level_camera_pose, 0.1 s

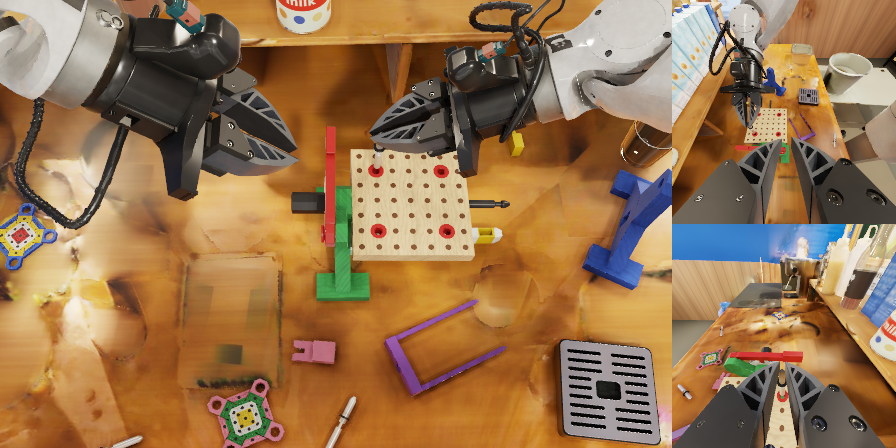R 58 569 368, -88 48 -2, -3 -1 100, 7. L -44 434 265, 69 72 1, 3 -1 -100, 22. Camera 784, 0 91 42, 100 0 0
R514642342412548498497499600007 L489609316569572501503499400022

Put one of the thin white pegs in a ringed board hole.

R515643342412547499498498600003 L489608316569572501503499400020
